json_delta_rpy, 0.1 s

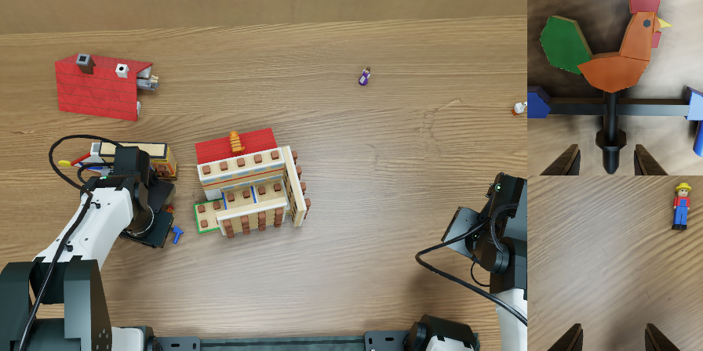R 188 -316 173, 37 -20 -91, -49 -87 0, 33. L 230 254 23, -4 1 -100, -30 -95 0, 28. Camera 34 36 906, 34 -1 -94, -3 -100 0

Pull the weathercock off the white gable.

{"right": {"grip": 0.36}, "left": {"position": {"x": 0.6, "y": 0.0, "z": 0.5}, "grip": 0.30}}
